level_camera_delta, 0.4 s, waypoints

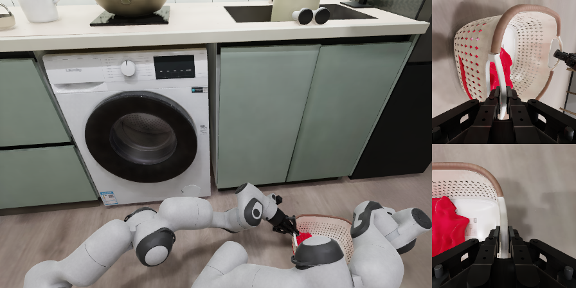R 639 985 579, -7 94 33, 98 12 -13, 11. L 349 988 613, 75 62 -25, 62 -78 -9, 8. Camera 1157, 0 62 78, 100 0 0

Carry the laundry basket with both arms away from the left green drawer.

R498504500500500500525 L502500502500500499528
